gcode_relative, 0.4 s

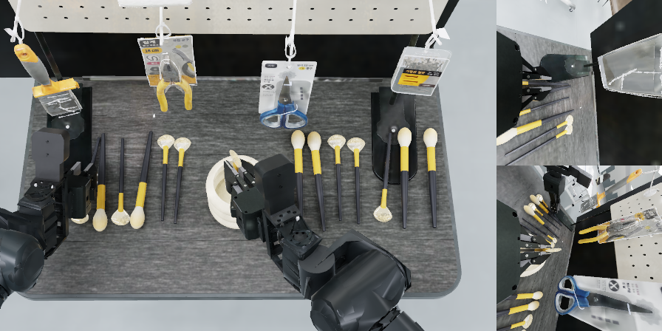R 545 32 143, 77 48 -42, 48 -87 -12, 7. L 572 296 39, 70 -6 -71, -8 -100 1, 16. Camera 132 -9 1143, 39 2 -92, 5 -100 0

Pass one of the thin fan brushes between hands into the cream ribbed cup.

T1 G91 G1 X0.0 Y0.0 Z0.0 A0.0 B0.0 C0.0 S0.0
T2 G91 G1 X-1.2 Y0.8 Z-11.8 A0.1 B0.0 C-0.3 S17.1
